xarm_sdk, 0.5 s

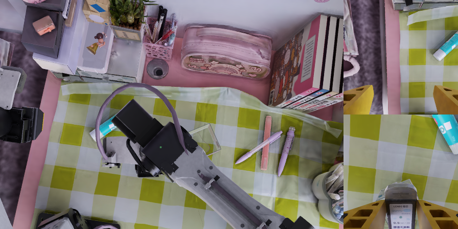R 198 86 121, 2 24 -97, 98 17 6, 29. L 224 342 222, 32 -1 -95, -1 -100 1, 60. Camera 106 16 955, 22 3 -97, 14 -99 0
right.set_servo_cartesian([198.3, 86.2, 120.9, 176.4, -13.4, 100.5])
right.set_gripper_position(264)
left.set_servo_cartesian([224.3, 341.7, 222.1, 179.5, -18.4, -0.2])
left.set_gripper_position(542)

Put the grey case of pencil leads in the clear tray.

right.set_servo_cartesian([209.2, 51.2, 109.9, 171.9, -17.9, 121.6])
right.set_gripper_position(169)
left.set_gripper_position(537)
